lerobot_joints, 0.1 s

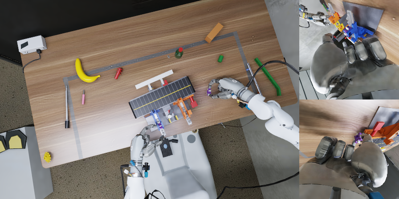R joints -79 -75 4 -123 13 -23 16, 461 -248 106, -11 46 -88, -92 29 27, 29, tips -62 -145 230, -60 -183 230, -28 -145 132, -7 -147 129, 13 -153 122. L joints 106 36 3 -142 1 9 7, 342 69 182, 18 -89 -41, 90 32 -29, 46, tips -71 140 219, -72 197 221, -33 152 123, -12 154 120, 8 159 113. Camera 404 98 1133, 10 -3 -99, -28 -96 0
{"right_j1.pos": -79.5, "right_j2.pos": -75.3, "right_j3.pos": 4.0, "right_j4.pos": -123.0, "right_j5.pos": 13.5, "right_j6.pos": -23.1, "right_j7.pos": 16.3, "right_grip.pos": 30, "right_thumb_x.pos": -61.9, "right_thumb_y.pos": -145.4, "right_thumb_z.pos": 229.7, "right_index_x.pos": -60.2, "right_index_y.pos": -182.9, "right_index_z.pos": 229.6, "right_middle_x.pos": -28.2, "right_middle_y.pos": -145.3, "right_middle_z.pos": 131.9, "right_ring_x.pos": -7.1, "right_ring_y.pos": -146.8, "right_ring_z.pos": 129.0, "right_little_x.pos": 12.7, "right_little_y.pos": -152.8, "right_little_z.pos": 121.9, "left_j1.pos": 105.9, "left_j2.pos": 35.7, "left_j3.pos": 2.6, "left_j4.pos": -142.5, "left_j5.pos": 1.4, "left_j6.pos": 9.0, "left_j7.pos": 7.4, "left_grip.pos": 48, "left_thumb_x.pos": -70.8, "left_thumb_y.pos": 139.8, "left_thumb_z.pos": 219.0, "left_index_x.pos": -71.7, "left_index_y.pos": 197.4, "left_index_z.pos": 220.6, "left_middle_x.pos": -32.6, "left_middle_y.pos": 151.7, "left_middle_z.pos": 122.7, "left_ring_x.pos": -11.7, "left_ring_y.pos": 153.7, "left_ring_z.pos": 120.4, "left_little_x.pos": 8.2, "left_little_y.pos": 159.4, "left_little_z.pos": 113.2}

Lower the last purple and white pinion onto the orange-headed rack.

{"right_j1.pos": -85.4, "right_j2.pos": -74.6, "right_j3.pos": 10.3, "right_j4.pos": -130.3, "right_j5.pos": 8.0, "right_j6.pos": -20.8, "right_j7.pos": 17.5, "right_grip.pos": 17, "right_thumb_x.pos": -62.0, "right_thumb_y.pos": -145.2, "right_thumb_z.pos": 229.7, "right_index_x.pos": -60.4, "right_index_y.pos": -183.3, "right_index_z.pos": 229.7, "right_middle_x.pos": -28.2, "right_middle_y.pos": -145.3, "right_middle_z.pos": 131.9, "right_ring_x.pos": -7.1, "right_ring_y.pos": -146.8, "right_ring_z.pos": 129.0, "right_little_x.pos": 12.7, "right_little_y.pos": -152.8, "right_little_z.pos": 121.9, "left_j1.pos": 105.9, "left_j2.pos": 35.7, "left_j3.pos": 2.6, "left_j4.pos": -142.5, "left_j5.pos": 1.4, "left_j6.pos": 9.0, "left_j7.pos": 7.4, "left_grip.pos": 50, "left_thumb_x.pos": -70.8, "left_thumb_y.pos": 139.9, "left_thumb_z.pos": 219.0, "left_index_x.pos": -71.5, "left_index_y.pos": 196.8, "left_index_z.pos": 220.5, "left_middle_x.pos": -32.7, "left_middle_y.pos": 151.8, "left_middle_z.pos": 122.5, "left_ring_x.pos": -11.7, "left_ring_y.pos": 153.7, "left_ring_z.pos": 120.4, "left_little_x.pos": 8.2, "left_little_y.pos": 159.4, "left_little_z.pos": 113.2}
